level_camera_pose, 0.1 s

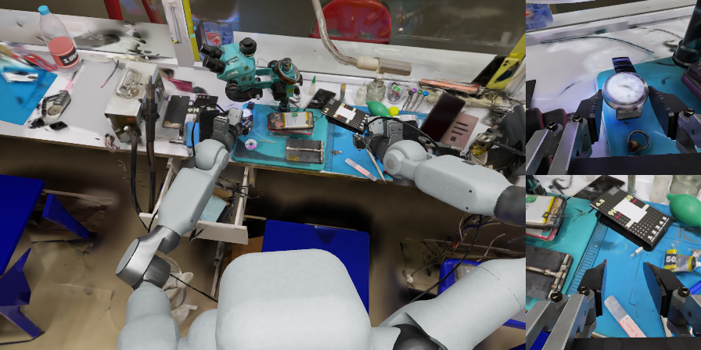R 302 1000 703, -11 70 70, 99 0 15, 38. L -63 1073 839, 29 47 83, 95 -1 -33, 44. Camera 1127, 0 87 49, 100 0 0
R575750426489570570599500515038 L484768460529547583595499467044

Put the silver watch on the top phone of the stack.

L471767458518547587598500480000
